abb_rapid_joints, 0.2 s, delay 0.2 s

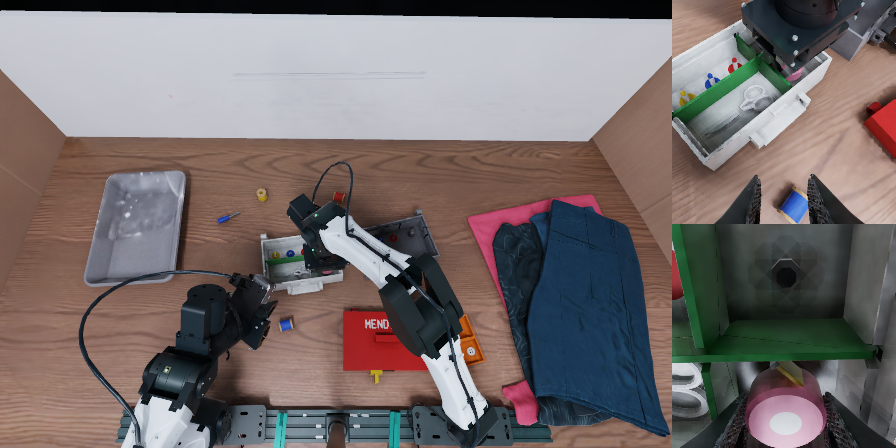R joints 40 133 105 -62 1 31, 347 31 32, 2 0 -100, 15 -99 1, 33. L joints -14 42 26 -29 20 12, 224 144 155, 59 -47 -66, -56 -82 8, 21. Camera 41 18 876, 45 -1 -89, 0 -100 1
T_ROB_R: MoveAbsJ [39.9,133.0,105.2,-61.6,0.8,30.7], vmax, fine, tool0;
T_ROB_R: g_MoveTo 33.1;
T_ROB_L: MoveAbsJ [-13.6,41.7,26.3,-28.8,19.8,11.6], vmax, fine, tool0;
T_ROB_L: g_MoveTo 21.4;

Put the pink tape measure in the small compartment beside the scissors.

T_ROB_R: MoveAbsJ [39.8,133.7,104.4,-61.2,0.6,30.6], vmax, fine, tool0;
T_ROB_R: g_MoveTo 26.8;
T_ROB_L: g_MoveTo 21.1;
